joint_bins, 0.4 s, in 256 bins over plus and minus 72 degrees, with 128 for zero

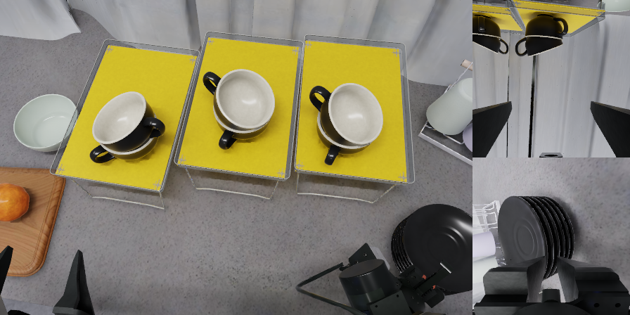R joints 22 97 15 10 45 -24, 228 -296 95, 44 -57 -69, -44 53 -72, 15. L joints -1 1 5 -8 2 -4, 241 234 289, 99 -10 -13, 9 99 -7, 90. Camera 149 -9 752, 43 1 -90, -2 -100 -2

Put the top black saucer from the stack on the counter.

128 129 128 128 128 129 41 128 128 128 128 128 128 255
